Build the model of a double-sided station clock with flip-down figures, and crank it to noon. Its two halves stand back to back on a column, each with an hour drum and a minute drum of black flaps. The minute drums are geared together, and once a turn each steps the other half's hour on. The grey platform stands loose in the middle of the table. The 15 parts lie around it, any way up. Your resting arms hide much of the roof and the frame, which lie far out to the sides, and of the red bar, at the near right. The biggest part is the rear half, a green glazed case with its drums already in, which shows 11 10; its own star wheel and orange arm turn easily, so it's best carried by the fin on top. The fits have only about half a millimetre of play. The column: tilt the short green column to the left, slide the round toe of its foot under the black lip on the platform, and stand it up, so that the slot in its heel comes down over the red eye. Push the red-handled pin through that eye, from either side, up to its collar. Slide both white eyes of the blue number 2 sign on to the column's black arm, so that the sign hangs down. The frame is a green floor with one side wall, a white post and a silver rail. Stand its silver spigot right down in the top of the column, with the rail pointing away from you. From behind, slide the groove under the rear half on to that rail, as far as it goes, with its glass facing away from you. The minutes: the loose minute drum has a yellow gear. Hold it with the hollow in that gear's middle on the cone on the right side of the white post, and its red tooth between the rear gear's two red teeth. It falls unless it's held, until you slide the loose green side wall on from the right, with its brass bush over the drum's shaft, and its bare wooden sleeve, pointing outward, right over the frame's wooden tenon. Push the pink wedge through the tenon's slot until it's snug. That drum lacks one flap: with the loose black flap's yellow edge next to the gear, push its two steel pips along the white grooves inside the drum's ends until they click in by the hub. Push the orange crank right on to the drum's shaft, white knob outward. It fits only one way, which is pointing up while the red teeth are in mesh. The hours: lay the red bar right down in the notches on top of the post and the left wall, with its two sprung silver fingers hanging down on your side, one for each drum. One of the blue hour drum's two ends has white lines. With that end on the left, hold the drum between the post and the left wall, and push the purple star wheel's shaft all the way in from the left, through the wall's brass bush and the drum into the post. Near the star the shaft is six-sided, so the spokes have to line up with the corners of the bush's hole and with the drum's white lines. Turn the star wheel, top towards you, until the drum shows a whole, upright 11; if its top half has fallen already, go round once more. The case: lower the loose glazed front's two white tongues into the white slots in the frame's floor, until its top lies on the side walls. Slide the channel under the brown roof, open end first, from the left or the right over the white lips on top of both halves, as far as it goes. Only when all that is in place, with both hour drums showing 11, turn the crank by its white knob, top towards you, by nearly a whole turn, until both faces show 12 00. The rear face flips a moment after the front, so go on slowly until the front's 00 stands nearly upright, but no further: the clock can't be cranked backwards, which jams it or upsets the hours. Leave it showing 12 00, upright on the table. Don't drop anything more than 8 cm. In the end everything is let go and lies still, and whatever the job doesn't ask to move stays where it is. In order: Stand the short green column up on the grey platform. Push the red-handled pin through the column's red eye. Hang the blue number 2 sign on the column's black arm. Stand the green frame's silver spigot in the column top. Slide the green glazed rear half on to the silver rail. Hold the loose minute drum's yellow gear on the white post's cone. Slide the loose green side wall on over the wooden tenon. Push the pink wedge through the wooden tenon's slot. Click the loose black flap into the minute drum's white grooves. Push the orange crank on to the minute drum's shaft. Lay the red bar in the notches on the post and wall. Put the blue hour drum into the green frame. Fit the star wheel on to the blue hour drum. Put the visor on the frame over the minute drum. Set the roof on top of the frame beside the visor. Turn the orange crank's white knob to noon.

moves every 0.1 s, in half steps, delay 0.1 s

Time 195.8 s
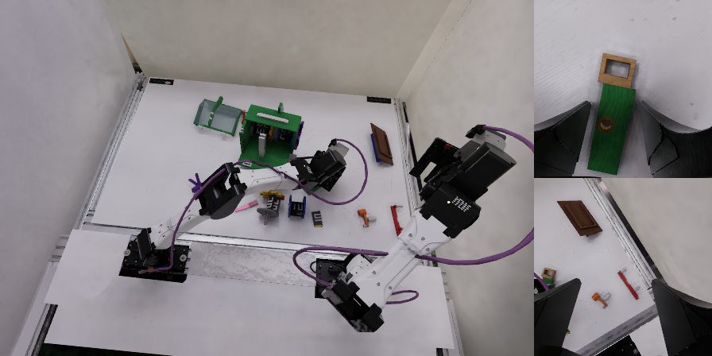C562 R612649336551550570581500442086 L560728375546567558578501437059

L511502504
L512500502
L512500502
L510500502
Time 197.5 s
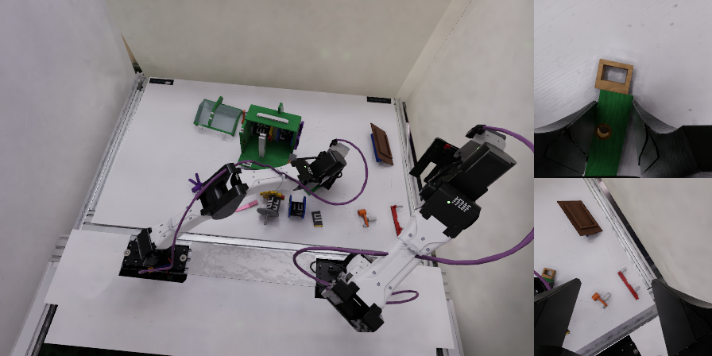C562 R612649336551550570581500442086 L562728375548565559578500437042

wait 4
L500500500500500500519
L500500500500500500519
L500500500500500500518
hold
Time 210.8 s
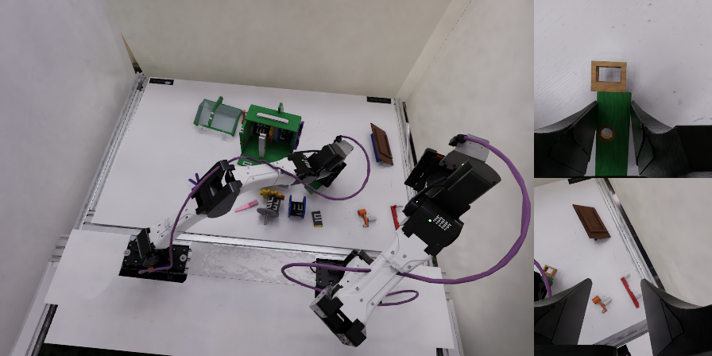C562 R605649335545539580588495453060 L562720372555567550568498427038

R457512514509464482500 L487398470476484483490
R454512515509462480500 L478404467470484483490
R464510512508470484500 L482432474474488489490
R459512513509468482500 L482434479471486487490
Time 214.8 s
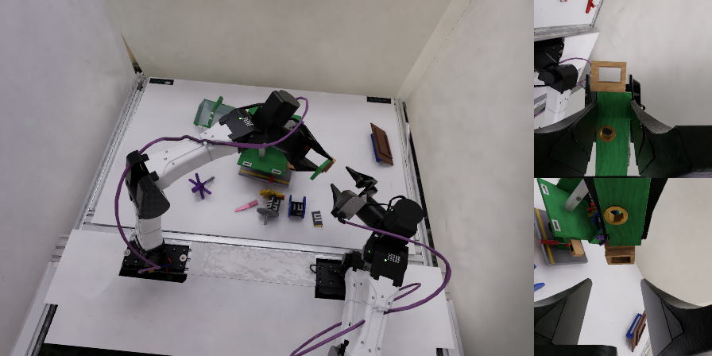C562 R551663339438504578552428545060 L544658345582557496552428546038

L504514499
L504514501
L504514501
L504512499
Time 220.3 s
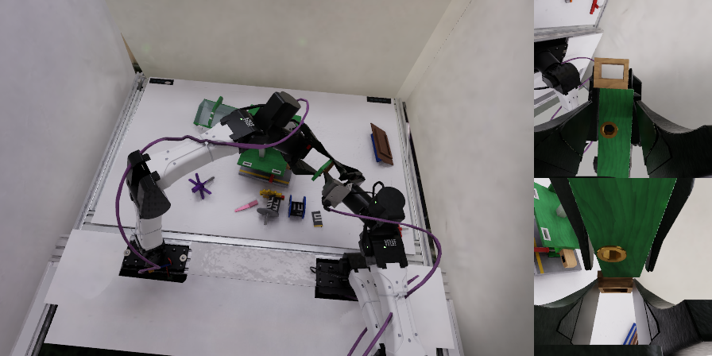C562 R545664348439504579550425542037 L543659345581558496553429546053

R500494500 L442464507
R500494500 L465488502
R496516511488492504490 L477522498510510502500
R492538523475484510490 L477546498523518500500
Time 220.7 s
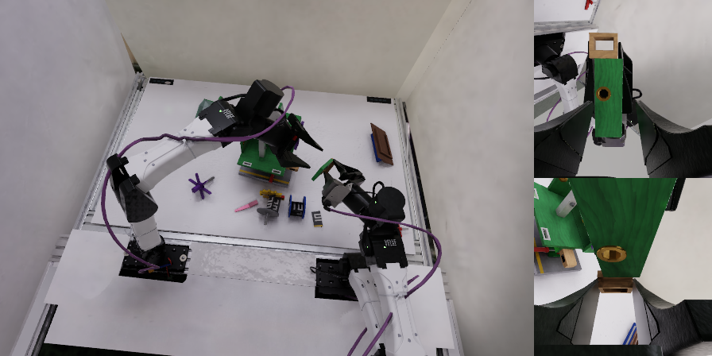C562 R545664348439504579550425543037 L535651345583556498551427545053

R488560532463476514490 L470552500537522496500
R480568531457470519490 L469536504546526489500
R473558527461464520490 L472520507555528484533
R468548523465462521490 L474516508558528481533
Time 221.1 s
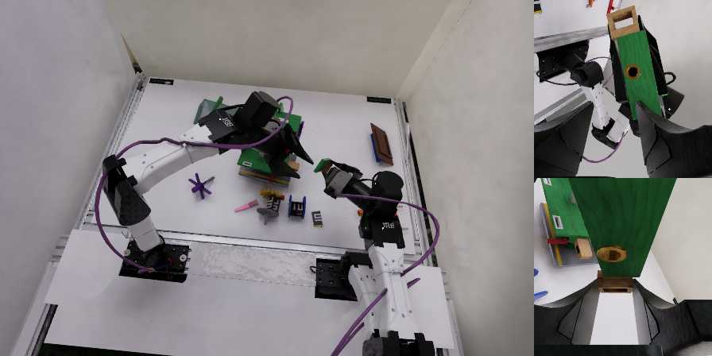C562 R547675354434517573552440561037 L530661343580560496558425531058

R470540523469462521490 L476522508558530481523
R470540523469464521490 L476528508558530481500
R470540523469464521490 L479526512558530481500
R473544522469464521490 L479526512558530481500
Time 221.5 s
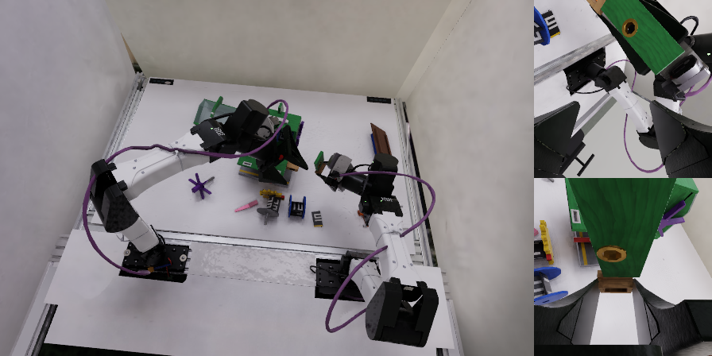C562 R545687359423526558548463580037 L525667342582557499557418505086

R474544520471464521490 L477524511558530481500
R475550516467464522490 L477524511560530481500
R474554512464464523490 L477526511560530481500
R475554510462464523490 L478526509560530481500
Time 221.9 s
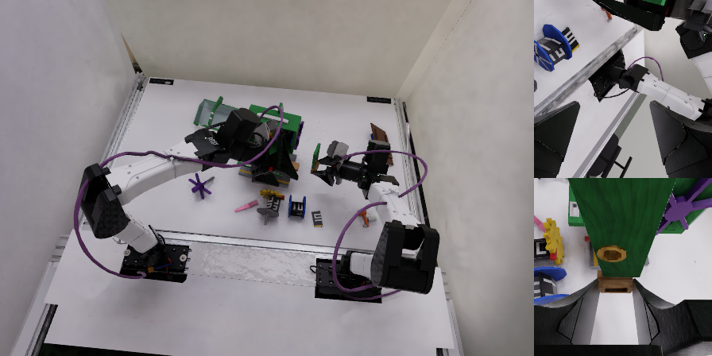C562 R543696366415530543540484590037 L520673341585553500552418478086

R478534496474472520490 L478528509557530482500
R479512482486478516490 L478528509557530482500
R480492467495486513490 L477526511559530483500
R482480472500488513490 L478528509560530481500
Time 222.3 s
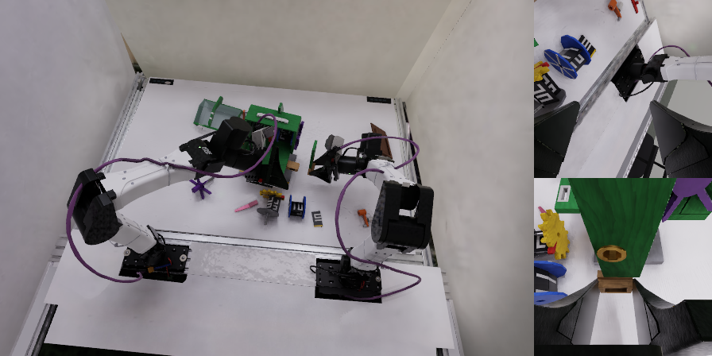C562 R542704369410531530532499595037 L515680340587550500544424452086

R484480479500490513490 L478528509560530481500
R483480481502490513490 L478528509557530482500
R486482484500492511490 L478528509557530482500
R490486488502496507490 L478528509557530482500
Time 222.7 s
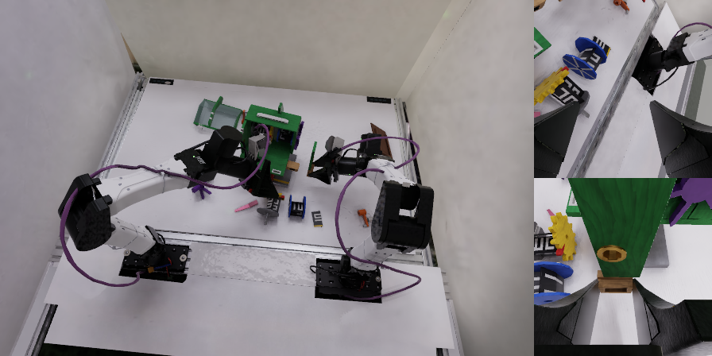C562 R541703368408528528529500596037 L510686340589546500533436430086

R494492494 L476530506559530483500
R497494497 L478528507559530483500
L478528507559530483500
L478528507557530482500
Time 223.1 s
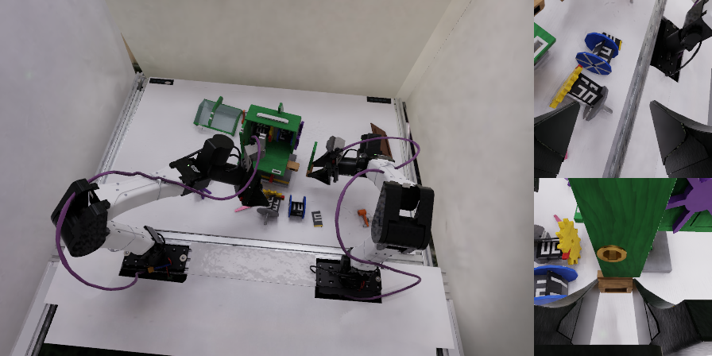C562 R540701367407526526527500596037 L505693339590543498520454414086

L476532506557530482500
R501506498 L476532506557532482500
R501508498 L478538513557532482500
R501508498 L482538519555530484500
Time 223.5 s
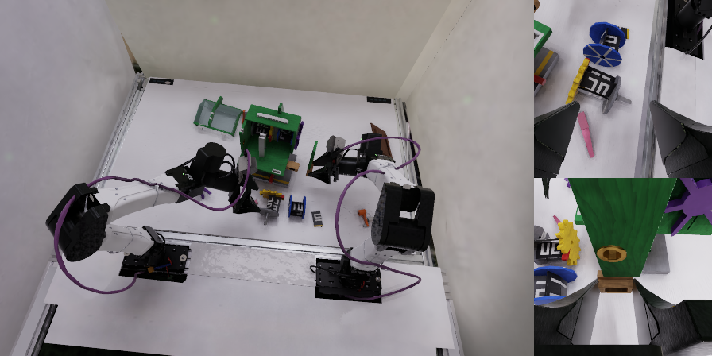C562 R540701367407525527527499596037 L500699339592540496506475403086

R501506498 L487532519545524487500
R500504500 L493532521536520488500
L495532519527518491500
L496534518522514493500
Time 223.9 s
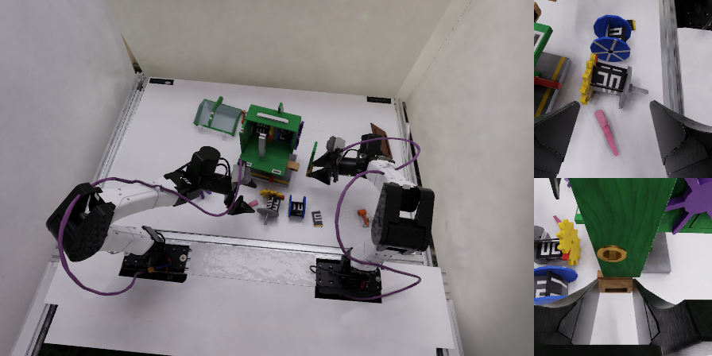C562 R540701367407525527528500596037 L498704341593537494496495400086

L495530513517512493500
L495526509515512495500
L494524511513510494500
L494526511510510495500
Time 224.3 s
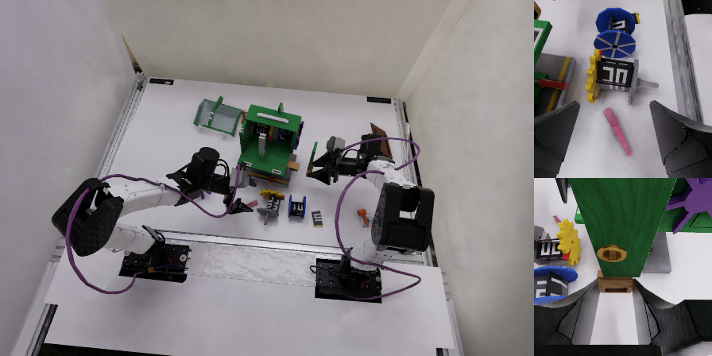C562 R540701367407525527528500596037 L497707343593535493491504400086

L493530508510508497500
L494526504505508498500
L497520503503506497500
L497514501
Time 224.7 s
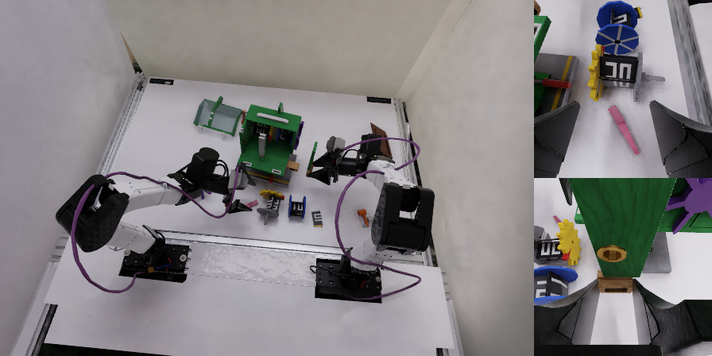C562 R540701367407525527528500596037 L497709344593535492488509401086

L497514501
L496514499
L496516499
L496514499
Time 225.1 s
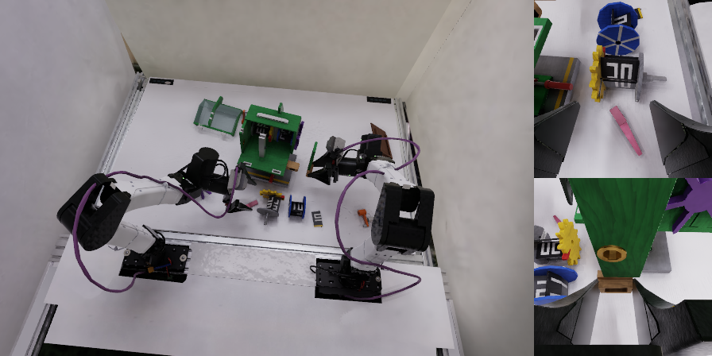C562 R540701367407526527528500596037 L497710345594534492487510401086

L498506499
hold
hold
hold
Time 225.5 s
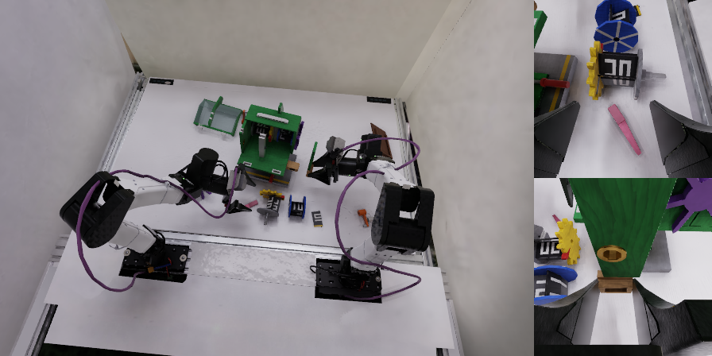C562 R540702367407526527528500596037 L496711345594534491487509401086

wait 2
L506508500
L513516500500502500500
L519524500
L522526497
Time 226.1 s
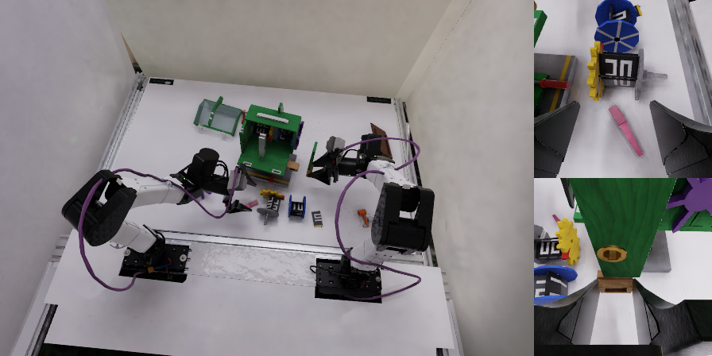C562 R540702367407526527528500596037 L497712345594534490486509401086

L525522496
L526518499
L525520502
L525522502
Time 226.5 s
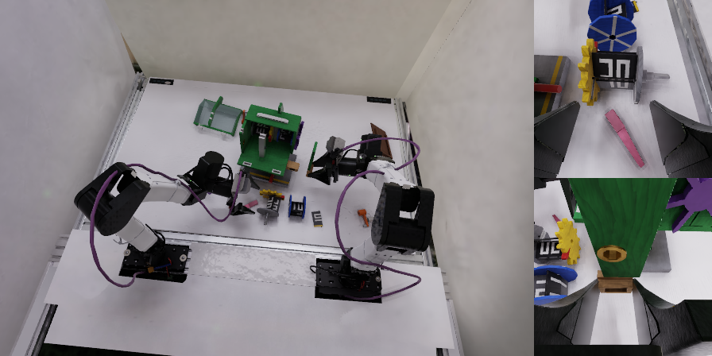C562 R540702367407526527528500596038 L500717344593534487484509402086

L524522504
L521518506503494499500
L521514507503494499500
L519512507503494499500
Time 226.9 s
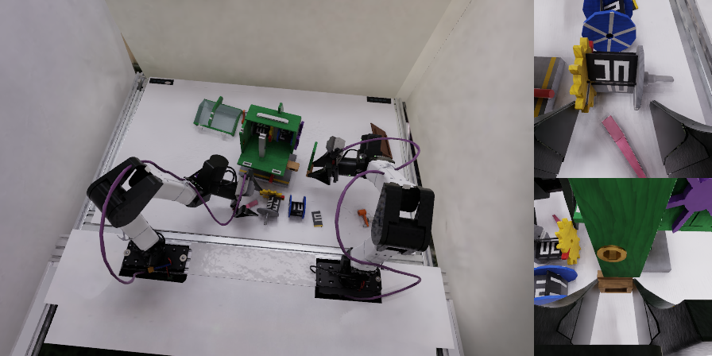C562 R540702367407526527528500596038 L502720344593533487483509402086

L519512507500494500500
L519512507500494500500
L517508506500494500500
L514502507502494501500
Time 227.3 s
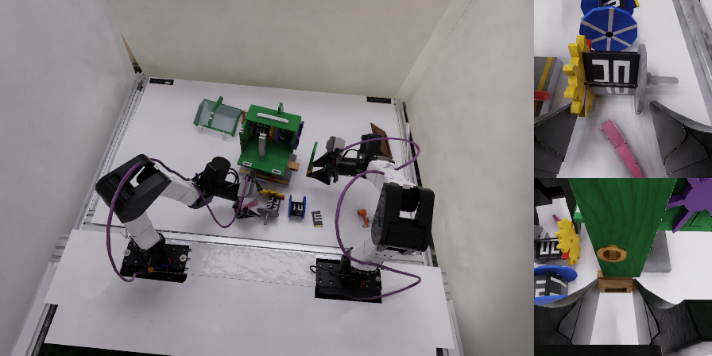C562 R540702367407526527528500596038 L504723344594533487483509402086

L512498509502494501500
L510496508502494501500
L508496507500494500500
L508496507500494500500
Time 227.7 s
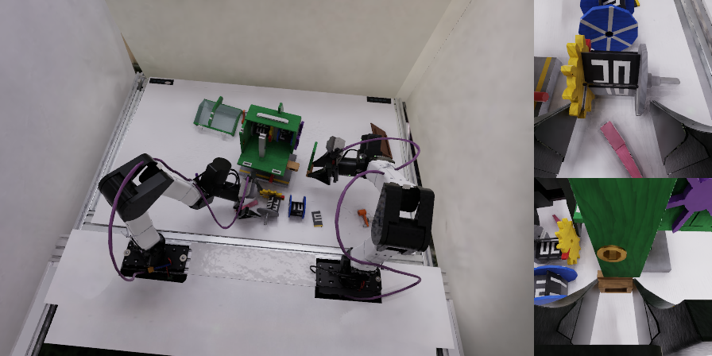C562 R540702367407526527528500596038 L504723344594533487483510402086

L509498505
L507498505
L505498504
L502498505
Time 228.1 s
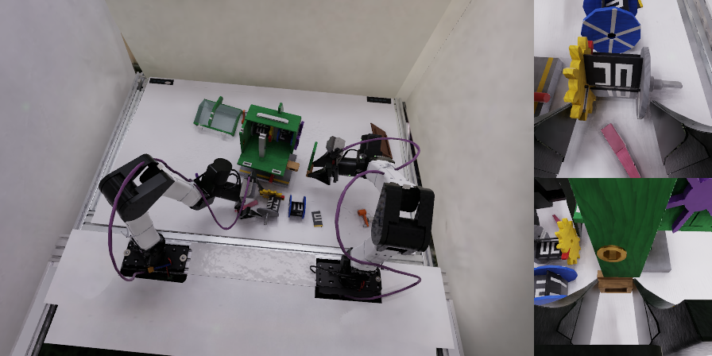C562 R540702367407526527528500596038 L505723344594533489485509402086

L503498503
L503496503
L501496503
L501496503
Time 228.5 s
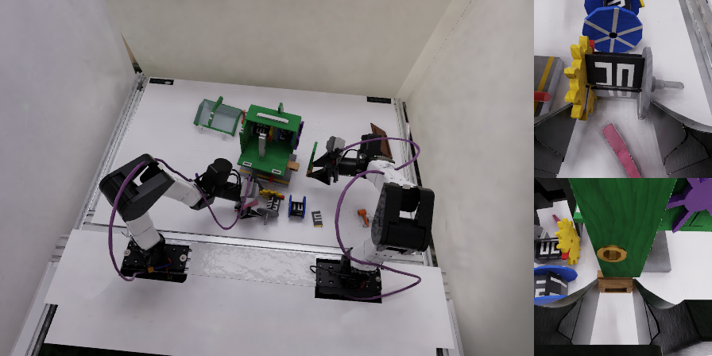C562 R540702367407526527528500596038 L505723344594533490486509401086

hold
hold
L500498500502500501460
L498500499500500500460
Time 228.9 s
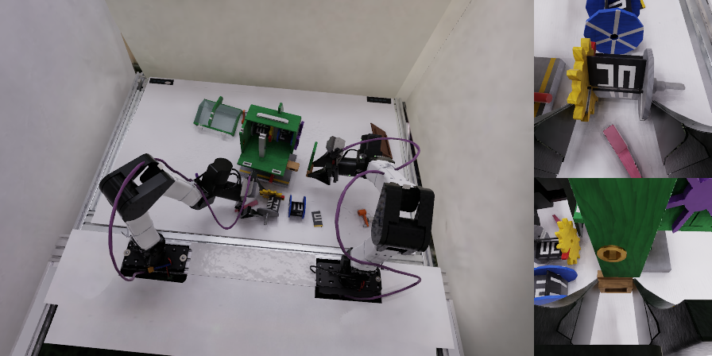C562 R540702367407526527528500596038 L505723345594533490486510401081

L498500499500500500460
L499500497500500500460
L498500499500500500460
L498500499500500500460
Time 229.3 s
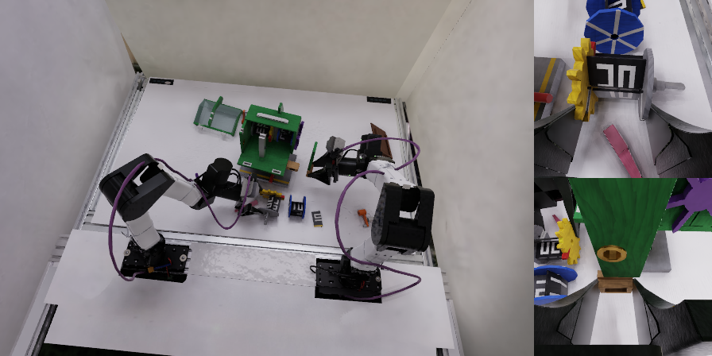C562 R540702367407526527528500596038 L505723345594533490486510401070

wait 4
L501470498
R500500500 L500442500
R501502498 L503414497497486501490
R501502498 L510392497497474503490
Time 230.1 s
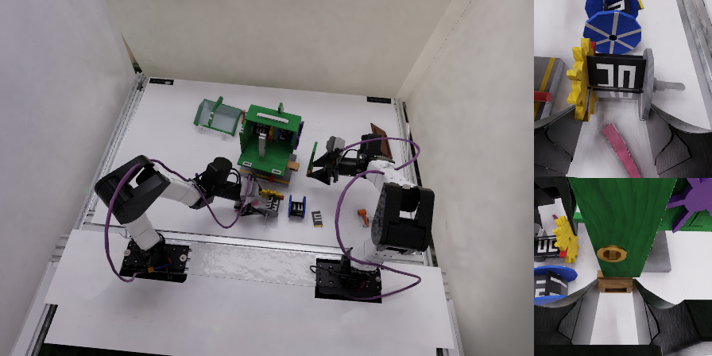C562 R540702367407526527528500596038 L505720344594534490486509401070

L508422495496476505490
R501502498 L506438489488468509490
L503450492484458514490
L501442492481448517490
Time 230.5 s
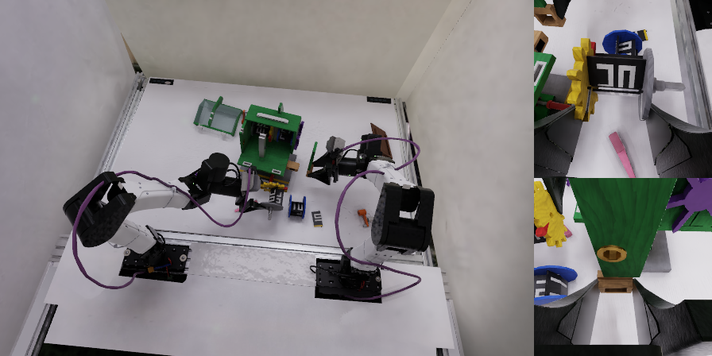C562 R540702367407526527528500596038 L506706343594533500497510401070

L505418493484444514490
L502414501485440512490
L495426507482436515490
L490446509481434519490
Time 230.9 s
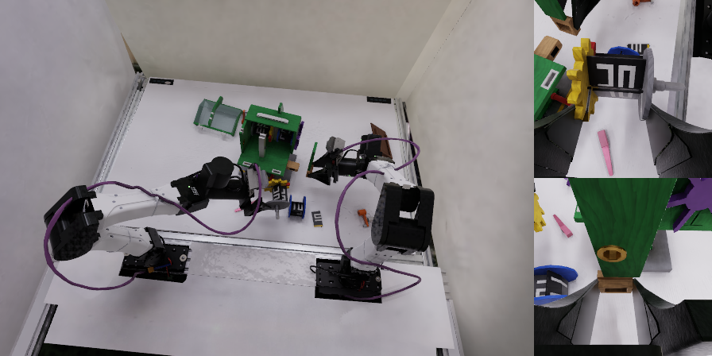C562 R540702367407526527528500596038 L509693339591538517516504401070

L488454510481434519490
L486464516481432517490
L484470522484432515490
L484482528484432515490
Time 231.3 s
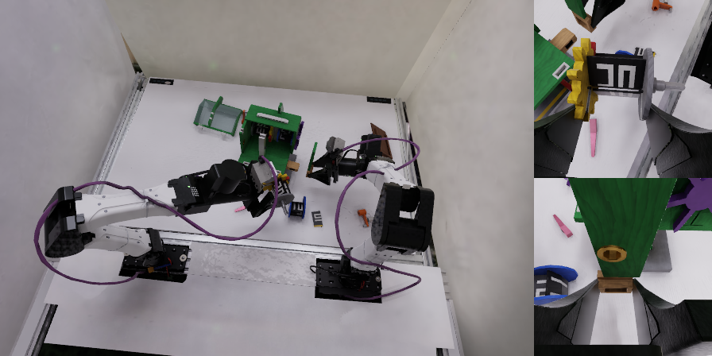C562 R540702367407526527528500596038 L510685337581546535540498409070

L485496531483434517490
L486502533483436517490
L488502534486436516490
L490498535486436514490
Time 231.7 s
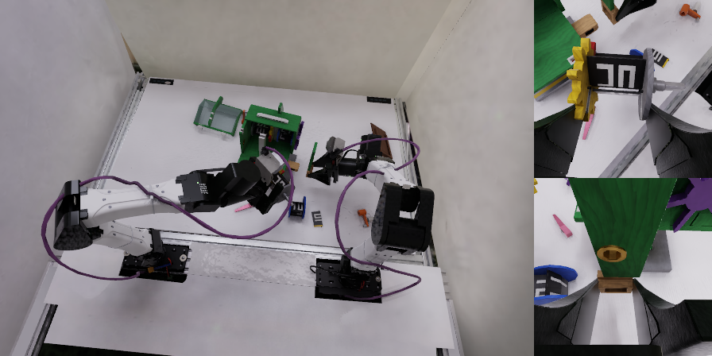C562 R540702367407526527528500596038 L509683340566556550564494423070

L490498535488438515490
L491496537488438515490
L490498539490438516490
L490500539489438517490
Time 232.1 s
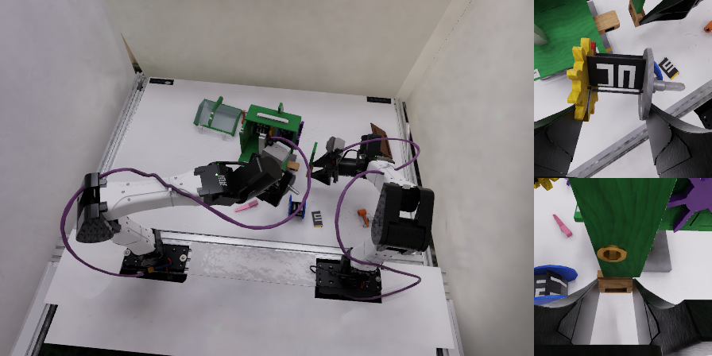C562 R540702367407526527528500596038 L511683344548564560582493442070

L486502540491438520490
L483506547494450517490
L478510554498462516490
L471512556502472513490
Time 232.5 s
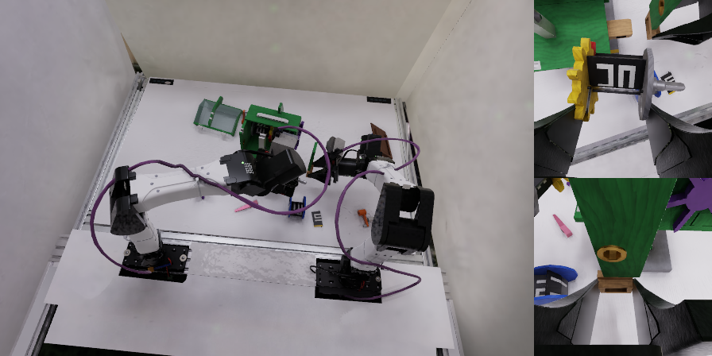C562 R540702366407526527528500596038 L515683348530571563593494463070

L477504547505480510490
L486500540508486507490
L490498535508490507490
L493498536509492505490
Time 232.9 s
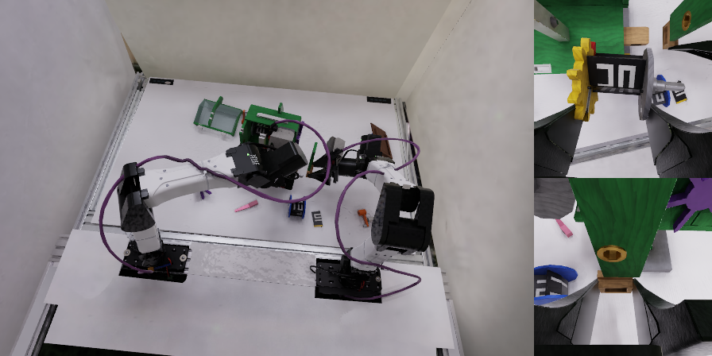C562 R540702366407526527528500596038 L513685353523574564595497469070

L493498538509492505490
L493498538509494505490
L497498537509496505490
L502496537509496503490
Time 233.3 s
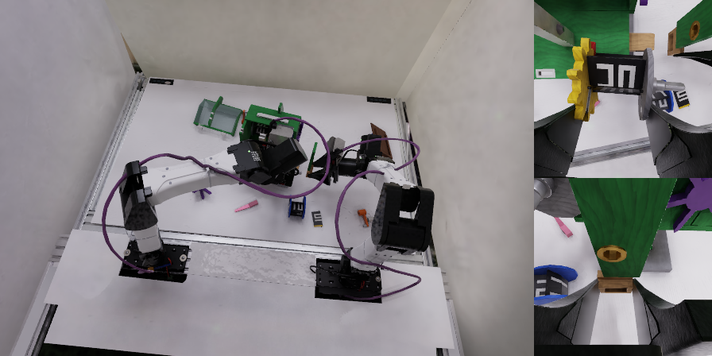C562 R540702366407526527528500596038 L512686356521574564596498472070

L504494529508498503490
L505492523508498501490
L504490518508498501490
L502490518508498501490
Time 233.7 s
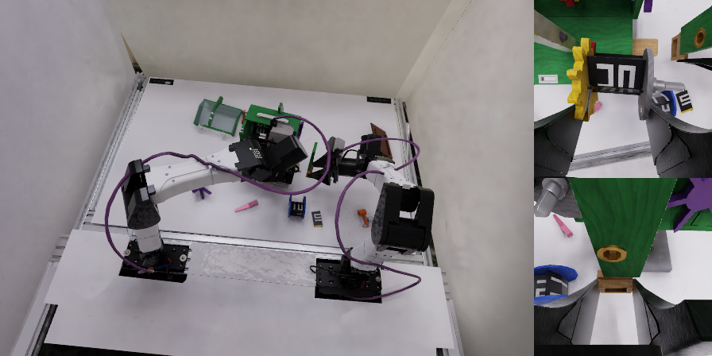C562 R540702366407526527528500596038 L512686358520574564596499472070

L502490518508498501490
L502490518508498501490
L501492515506498500490
L499494515506496502490
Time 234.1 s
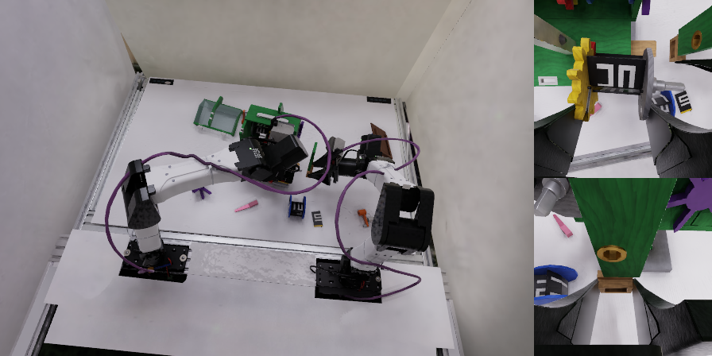C562 R540702366407526527528500596038 L513686358520573565596498472070

L497496509506496502490
L497498508
L495500502
L496502499
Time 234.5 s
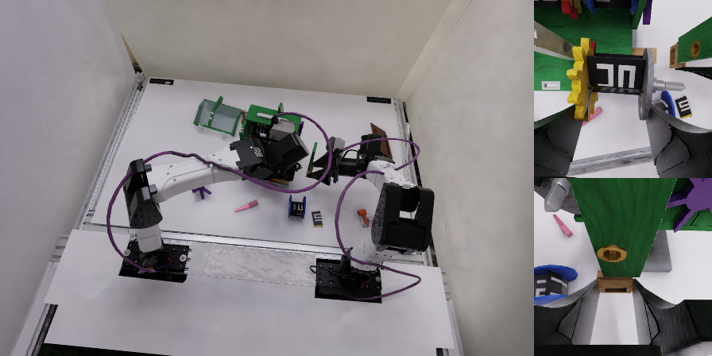C562 R540702366407526527528500596038 L513685360519572567596499473070

L497502497
L499502497
L499502497
L499502496
L499502496
L499502497
L499502497
L499502497
L499502497
L499502497
L499502497
L499502497
L499502497
L497504503
L495506509499498502490
L495506509
L495506515501496504490
L493508521501496504490
L493508521501496504490
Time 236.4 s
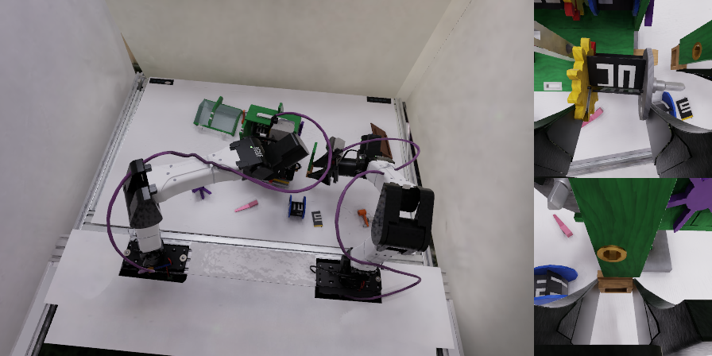C562 R540702366407526527528500596038 L513685361519571568596500474070

L492506523501494504490
L494504523502494505490
L494502521502496505490
L496500524503494503490
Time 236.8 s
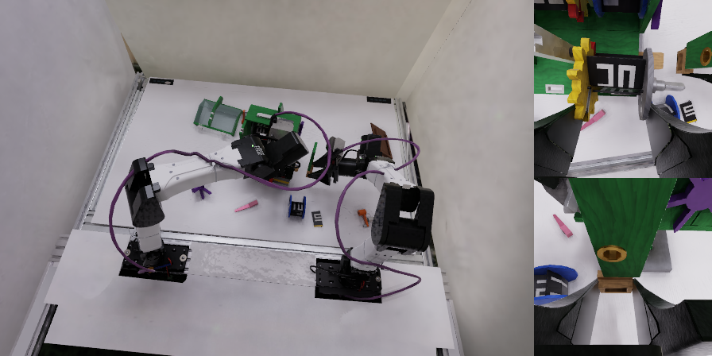C562 R540702366407526527528500596038 L512687362516572567597502475070

L492496527503494503490
L493494525503494503490
L494494521503496503490
L496494516
